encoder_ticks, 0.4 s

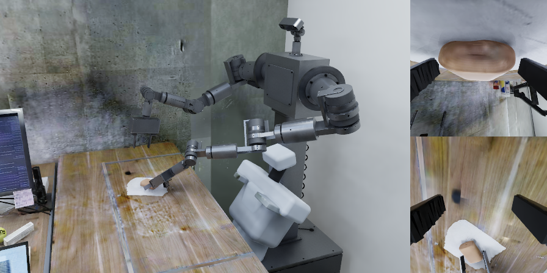R joints 160 -84 -81 -39 -18 99 83, 712 -306 139, 20 -4 -98, -97 -17 -19, 80. L joints 24 114 -135 -16 28 34 -142, 710 -46 24, 51 -61 -61, 77 63 0, 96. Camera 1023 1617 893, -32 -88 -34, -94 34 0
3872,1096,1128,1599,1847,3173,2988,80,2324,3342,512,1861,2368,2436,431,96

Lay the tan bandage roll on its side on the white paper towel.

3872,1096,1128,1599,1847,3173,2988,81,2346,3380,520,1738,2338,2515,475,96
